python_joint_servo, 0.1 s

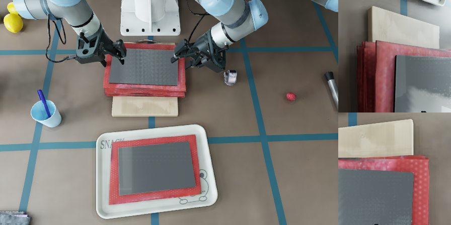R joints 24 -72 111 -73 109 79, 321 -135 81, 1 26 -97, -6 -96 -26, 66. L joints -28 -128 -101 54 -242 94, 337 101 92, -4 -64 -77, -4 -77 64, 61. Camera 850 2 799, -41 7 -91, 6 100 5
right.servo_j([0.421, -1.248, 1.933, -1.267, 1.902, 1.386])
right.gripper.move(0.066)
left.servo_j([-0.484, -2.230, -1.765, 0.942, -4.216, 1.642])
left.gripper.move(0.061)

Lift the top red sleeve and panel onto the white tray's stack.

right.servo_j([0.454, -1.224, 1.919, -1.276, 1.927, 1.367])
right.gripper.move(0.065)
left.servo_j([-0.515, -2.249, -1.746, 0.937, -4.183, 1.646])
left.gripper.move(0.060)
